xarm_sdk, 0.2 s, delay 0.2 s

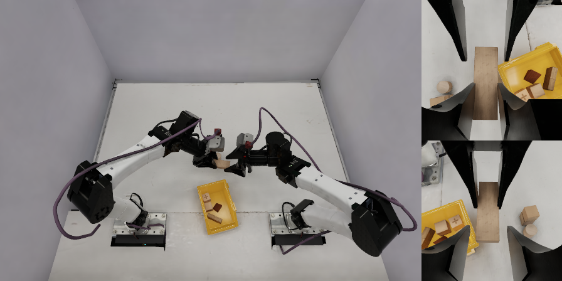R 183 -37 174, 12 95 -28, 99 -14 -4, 50. L 190 14 177, -15 -82 -55, -99 14 6, 30. Camera -169 29 963, 50 0 -87, 0 -100 0
right.set_servo_cartesian([183.0, -37.4, 173.7, -171.6, -73.7, 74.1])
right.set_gripper_position(459)
left.set_servo_cartesian([190.3, 13.6, 176.6, 174.0, -56.6, -93.0])
left.set_gripper_position(275)

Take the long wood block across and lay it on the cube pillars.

right.set_servo_cartesian([180.5, -48.3, 180.1, -171.2, -73.2, 73.7])
right.set_gripper_position(448)
left.set_servo_cartesian([192.0, 19.4, 184.3, 174.1, -56.6, -93.0])
left.set_gripper_position(0)
